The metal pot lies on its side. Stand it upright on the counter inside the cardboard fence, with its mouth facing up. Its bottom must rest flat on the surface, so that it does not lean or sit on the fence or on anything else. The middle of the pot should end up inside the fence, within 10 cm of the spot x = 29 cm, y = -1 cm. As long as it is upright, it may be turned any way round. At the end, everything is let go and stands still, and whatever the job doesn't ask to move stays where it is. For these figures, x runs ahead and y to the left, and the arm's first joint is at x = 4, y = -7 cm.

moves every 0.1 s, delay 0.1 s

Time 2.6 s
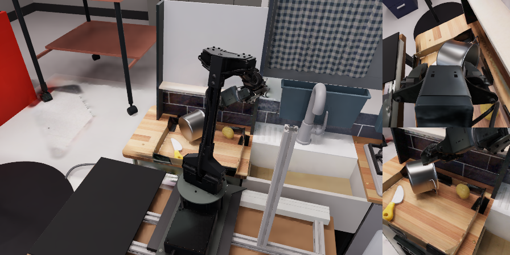C537 R513627441419556517458465416052

hold
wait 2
R503509499
R506518498
R501522499
R495521500
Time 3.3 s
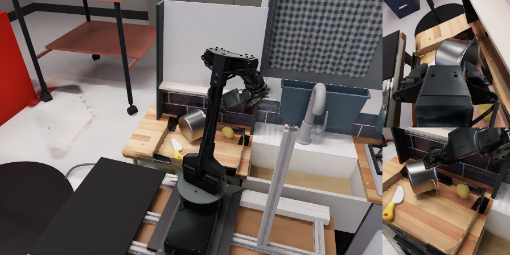C537 R514630442418555517460466415052

R490518501
R486516501
R486515501
R483514501
R484512500
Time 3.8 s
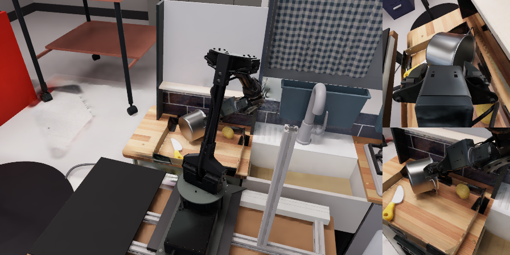C537 R512637443419555520457467416052

R484511500
R489508499499499499460
R493504499499499499460
R496503499499499499462
R496503498499499499480
